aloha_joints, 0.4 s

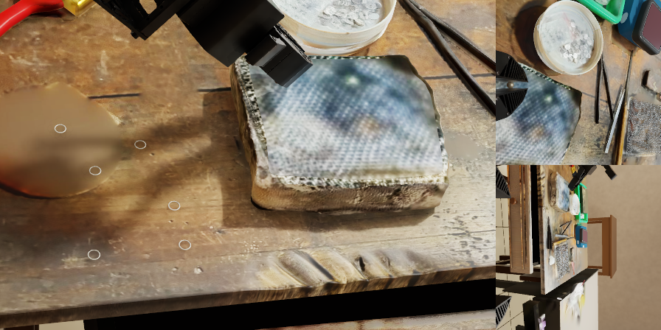R joints 21 -30 -95 -146 -51 77 66, 264 -445 230, 89 37 -25, 38 -93 -1, 94. L joints 79 159 85 -60 86 50 -12, 678 35 62, 45 -46 -77, -72 -69 -1, 7. Camera 1 -2 708, 66 5 -75, 23 -96 14
[1.380, 2.776, 1.479, -1.048, 1.509, 0.879, -0.205, 0.07, 0.374, -0.527, -1.650, -2.557, -0.894, 1.349, 1.143, 1.00]

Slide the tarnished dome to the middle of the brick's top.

[1.395, 2.838, 1.507, -1.029, 1.548, 0.891, -0.129, 0.04, 0.374, -0.527, -1.650, -2.557, -0.894, 1.349, 1.143, 1.00]
